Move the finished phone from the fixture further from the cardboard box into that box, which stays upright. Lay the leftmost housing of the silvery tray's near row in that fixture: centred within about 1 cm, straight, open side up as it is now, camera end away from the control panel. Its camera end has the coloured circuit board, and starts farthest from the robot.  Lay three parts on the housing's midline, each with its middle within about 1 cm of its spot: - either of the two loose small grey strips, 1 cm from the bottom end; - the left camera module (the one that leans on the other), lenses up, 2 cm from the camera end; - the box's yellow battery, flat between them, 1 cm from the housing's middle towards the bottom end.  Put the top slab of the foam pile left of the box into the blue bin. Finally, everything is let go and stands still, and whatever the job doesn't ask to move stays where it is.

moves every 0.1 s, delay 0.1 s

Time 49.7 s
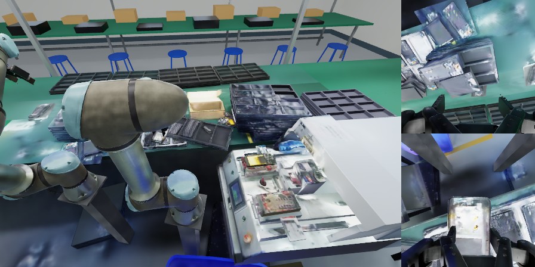C543 R442674438503600500404503527058 L295596446509587548402500518088

R575496493500515501490
R576497493500515501490
R576497490501515501490
R575498488500515501490
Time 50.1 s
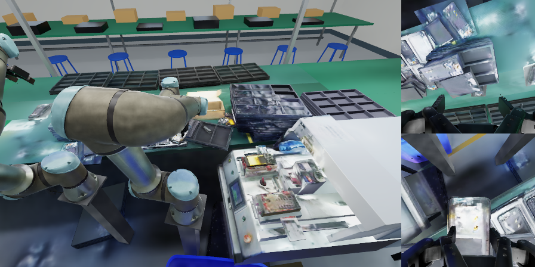C543 R469672435502600500411502545058 L295596446509587548402500518088

R574498483500515501490
R573499481500515501490
R571499475501516501490
R570500472501516501490
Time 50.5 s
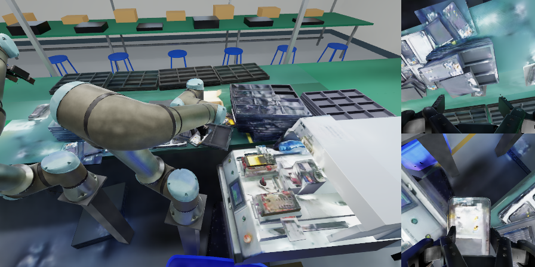C543 R497672429501600500421501561058 L295596446509587548402500518088

R568501467500517500490
R567501464499516499490
R564502459499516499490
R562502455499516499490
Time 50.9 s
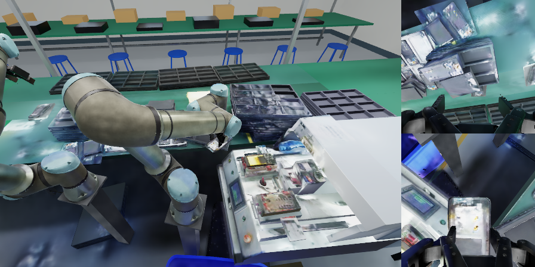C543 R521673416501600499435501576058 L295596446509587548402500518088

R558503452499517499490
R557503449499516499490
R554504446500516499490
R553504444500515499490
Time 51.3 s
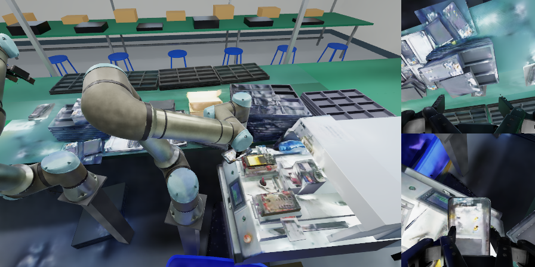C543 R543674398501600498453502588058 L295596446509587548402500518088

R551504444499515499490
R552504445499515499490
R553504444499516499490
R553504444500516499490
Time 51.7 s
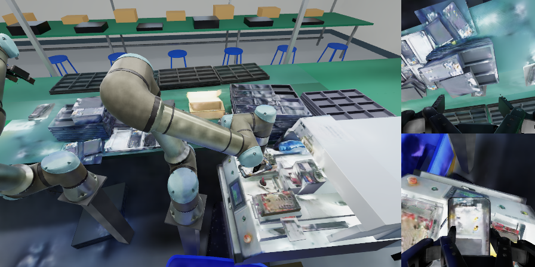C543 R561676378502600497471504596058 L295596446509587548402500518088

R545507447499513499490
R538510452499511499490
R527517456499506500490
R523521457
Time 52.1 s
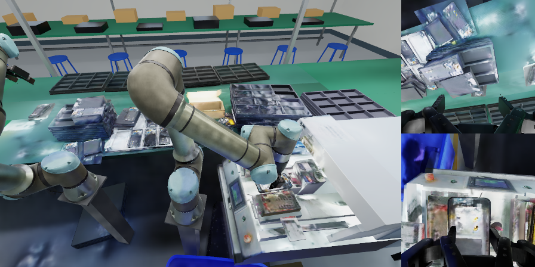C543 R577679359502600496487505599058 L295596446509587548402500518088

R514519468
R508514479
R503506492
R501502496
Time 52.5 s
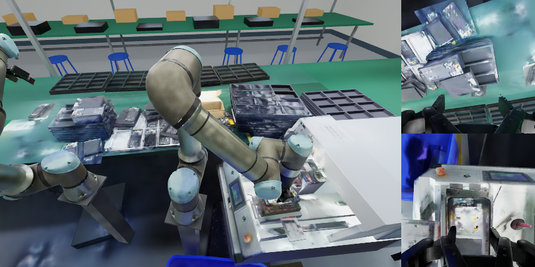C543 R581685348502600495488505599058 L295596446509587548402500518088

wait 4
R500505500500500501490
R499511500499500502490
R499517500498500504490
R499518500498500504490
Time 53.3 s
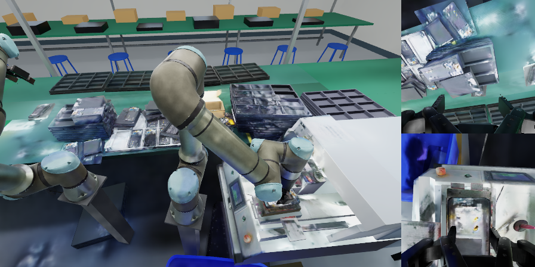C543 R581688348500600495488505599058 L295596446509587548402500518088

R500514500499500503490
R501510499
R501505500500500500514
R500503500500500500511
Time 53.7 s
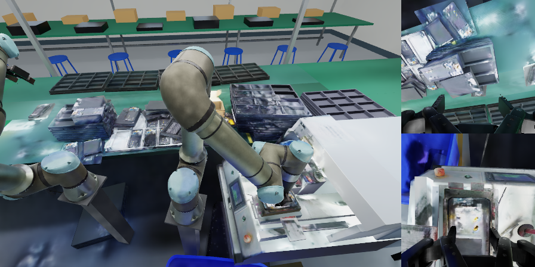C543 R581693348497600494488506599058 L295596446509587548402500518088

R500500500500500500511
hold
hold
hold
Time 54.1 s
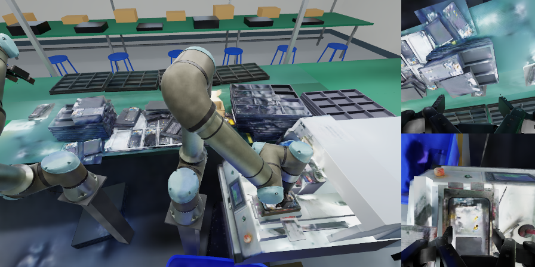C543 R581693348497600494488506599068 L295596446509587548402500518088

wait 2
R500494500
R500487500
R497473505
R493465510
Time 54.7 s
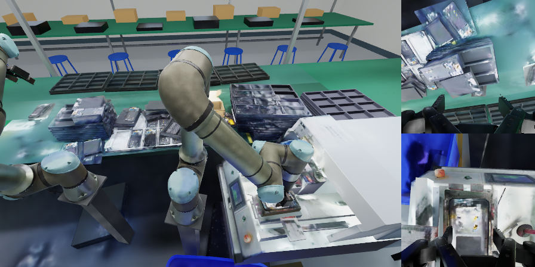C543 R581690348496600494488506599068 L295596446509587548402500518088

R482459524
R474459534
R464466548
R459475554
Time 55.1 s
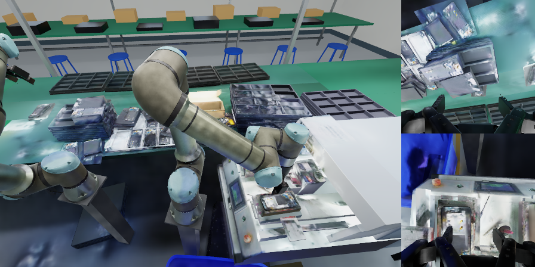C543 R574677357496600494488506599068 L295596446509587548402500518088

R454487560
R453493561
R453497561
R453497561
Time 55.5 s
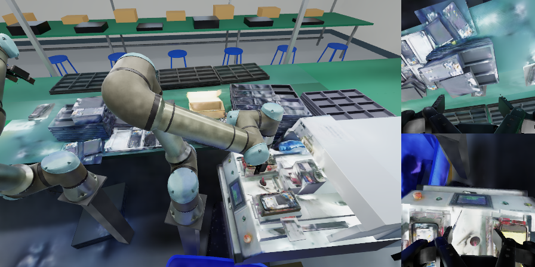C543 R558671379497600494488506599068 L295596446509587548402500518088

R452497561
R452497562
R453496562
R453496562
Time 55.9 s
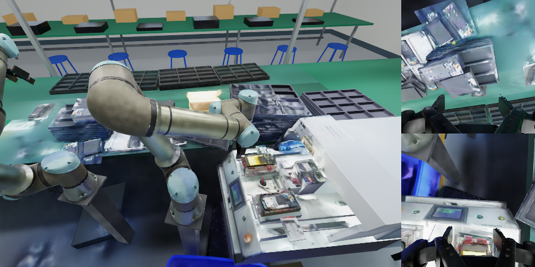C543 R540671401497600494488506599068 L295596446509587548402500518088

R454497562
R455498563
R460499562500496500500
R464500561500493500500
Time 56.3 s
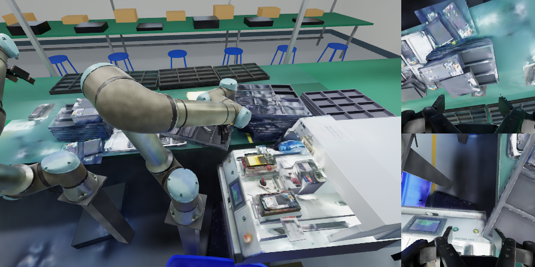C543 R524670424497600493487506599068 L295596446509587548402500518088

R474501549501478500494
R481501538501467501494
R489501528502457501490
R490502528501458501495
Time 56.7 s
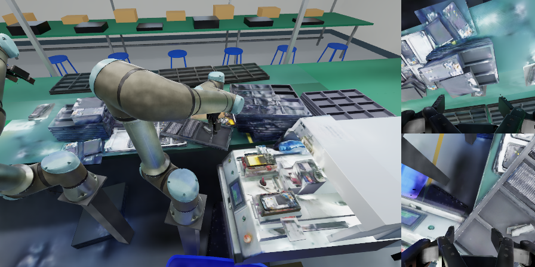C543 R514670441498600494458505591063 L295596446509587548402500518088

R492503526502458501491
R493503526501458501495
R496503524502458501490
R497503524502457501494
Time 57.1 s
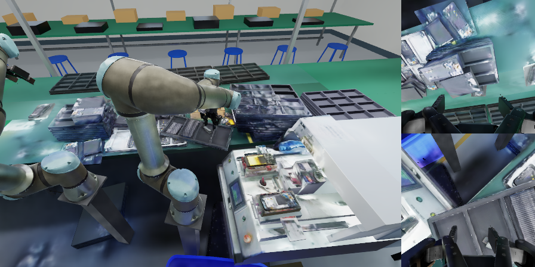C543 R511671450499600495418503557054 L295596446509587548402500518088

R498503523502458501490
R498504523501458501495
R499504523501458501491
R499504522502457501495
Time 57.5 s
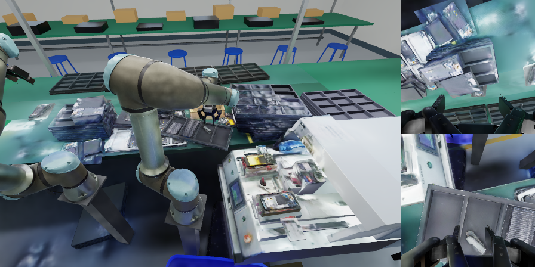C543 R511673458500600496400501506044 L295596446509587548402500518088

R498504522502458501491
R498505522502458501494
R498506520501460501491
R497507518502461501495
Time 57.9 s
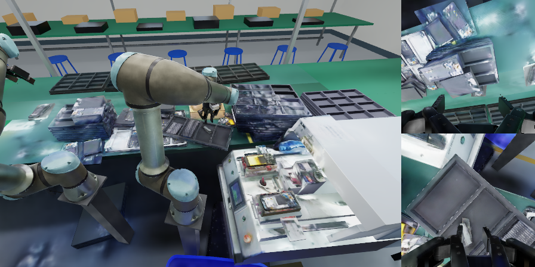C543 R510675466500600499411500454035 L295596446509587548402500518088

R494515523501475500500
R491523530501488500500
R491523527
R493517518
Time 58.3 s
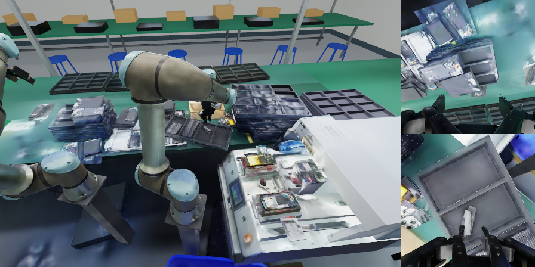C543 R508681474500600500428500431030 L295596446509587548402500518088

R497508508
R499503504
hold
hold
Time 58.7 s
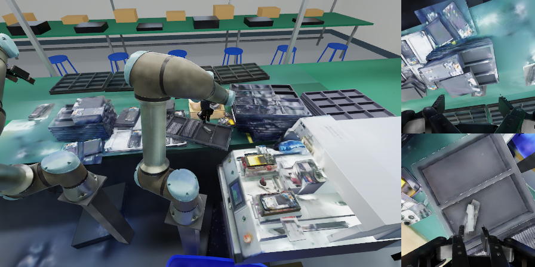C543 R507684477500600500428500430030 L295596446509587548402500518088

R500505501
R500510501
R500522500500498500500
R500529500
R500529500
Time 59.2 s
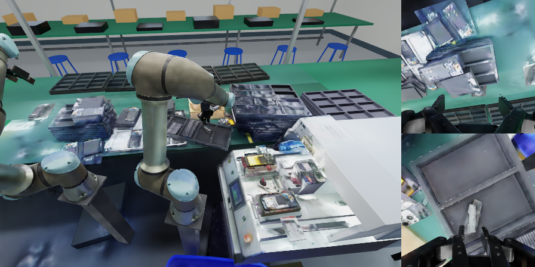C543 R507688478500600501429500430030 L295596446509587548402500518088

R500523500500499500500
R499515499
R499511498
R499507499
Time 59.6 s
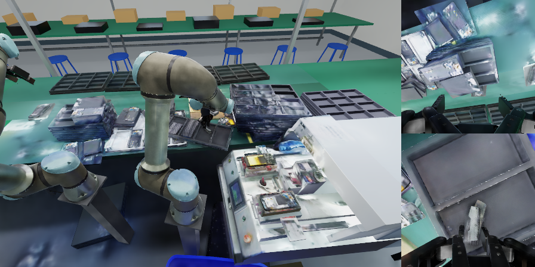C543 R507696478500600501430501429030 L295596446509587548402500518088

R499507499
R500505499
R500503499
R500502499499500500470
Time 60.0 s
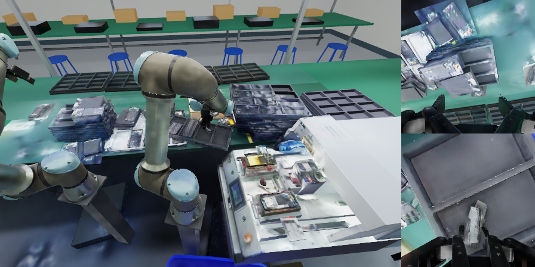C543 R507698478500600501430501429030 L295596446509587548402500518088

R499502499499500500470
R499501499499500500470
R500500500500500500481
R500500500500500500481
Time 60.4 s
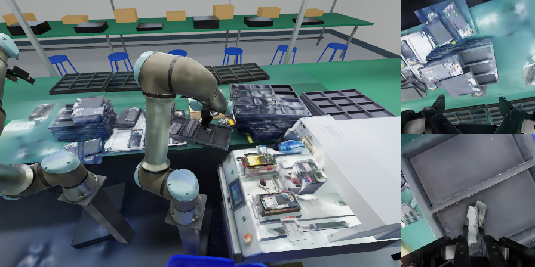C543 R507698478500600500430500429019 L295596446509587548402500518088

R500500500500500500481
hold
R500493500
R500486500
R500472500
R500464500
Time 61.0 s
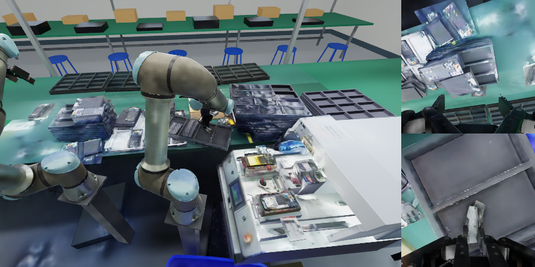C543 R507695478500600500430500429019 L295596446509587548402500518088

R503458494
R506459487
R511462468
R512467453
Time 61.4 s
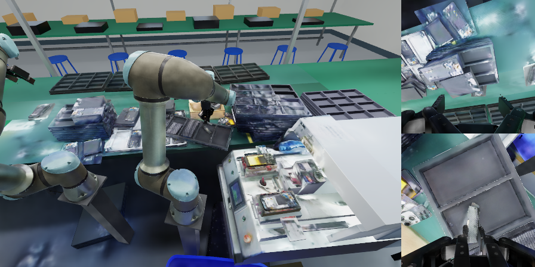C543 R508681475500600500430500429019 L295596446509587548402500518088

R511476435
R508482428
R514489424
R520493425
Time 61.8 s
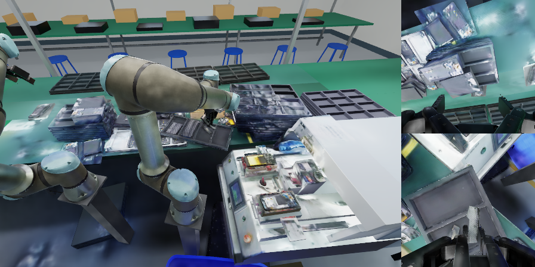C543 R512672452500600500430500429019 L295596446509587548402500518088

R528497426500507500490
R531499428500514500490
R536500430500518500490
R538502431500517500490
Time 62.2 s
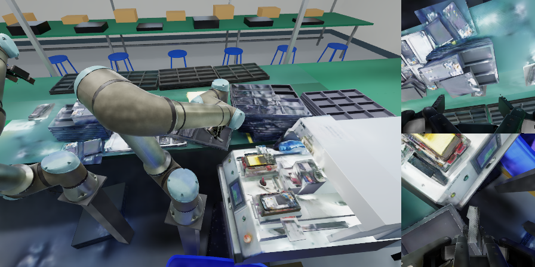C543 R522671425500600500423500437019 L295596446509587548402500518088

R540502432500516500490
R541503433500516500490
R541503433500515500490
R541504433500515500490
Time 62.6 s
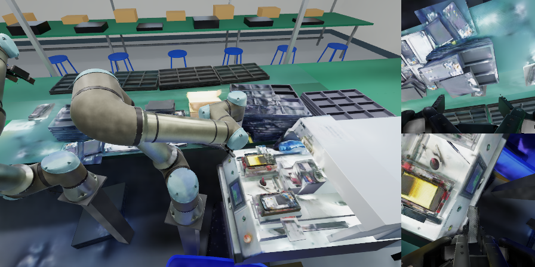C543 R536672400501600500411500454019 L295596446509587548402500518088

R541504433500515500490
R541504433500516501490
R540505434501516500490
R539506436501515500490
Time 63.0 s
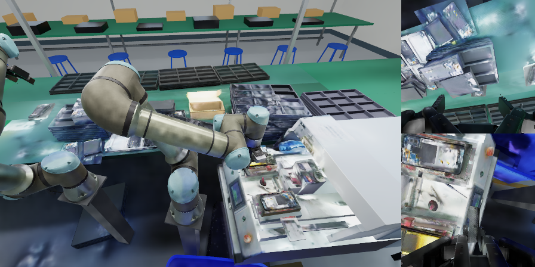C543 R551673375500600500404500472019 L295596446509587548402500518088

R534512446500511499490
R529519455500507500490
R523529465500503500490
R519536470
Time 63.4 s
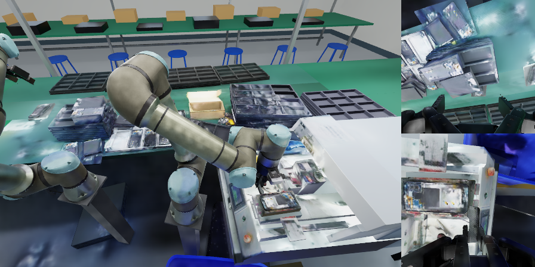C543 R563678355501600500401501485019 L295596446509587548402500518088

R513532480
R508525487
R503516495
R501514498
